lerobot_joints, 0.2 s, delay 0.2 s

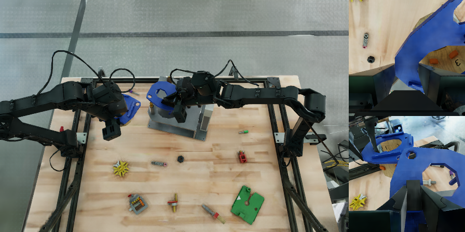R joints -17 102 73 4 -9 9, 132 57 230, 12 91 -40, 95 -22 -21, 14. L joints 16 65 64 -68 0 1, 64 231 206, 9 -37 -92, 97 25 -1, 33. Camera -310 19 1023, 43 1 -90, 0 -100 -1
{"right_j1.pos": -16.7, "right_j2.pos": 101.8, "right_j3.pos": 73.0, "right_j4.pos": 4.1, "right_j5.pos": -8.8, "right_j6.pos": 9.1, "right_grip.pos": 18, "left_j1.pos": 15.9, "left_j2.pos": 65.0, "left_j3.pos": 64.2, "left_j4.pos": -68.0, "left_j5.pos": 0.3, "left_j6.pos": 0.9, "left_grip.pos": 41}

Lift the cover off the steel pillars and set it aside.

{"right_j1.pos": -16.6, "right_j2.pos": 101.1, "right_j3.pos": 74.5, "right_j4.pos": 2.2, "right_j5.pos": -8.8, "right_j6.pos": 9.2, "right_grip.pos": 0, "left_j1.pos": 15.9, "left_j2.pos": 65.0, "left_j3.pos": 64.2, "left_j4.pos": -68.0, "left_j5.pos": 0.3, "left_j6.pos": 0.9, "left_grip.pos": 0}
